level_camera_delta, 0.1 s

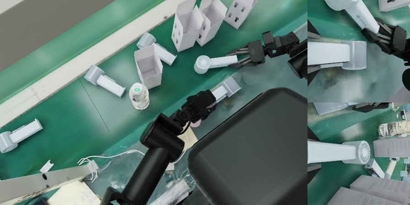R 304 926 354, -87 48 -12, -14 0 99, 32. L 209 920 193, 66 58 48, 58 0 -81, 43. Camera 950, 0 98 20, 100 0 0

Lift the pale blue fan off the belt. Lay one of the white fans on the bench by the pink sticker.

R500500500500500500468 L501502501501501500457
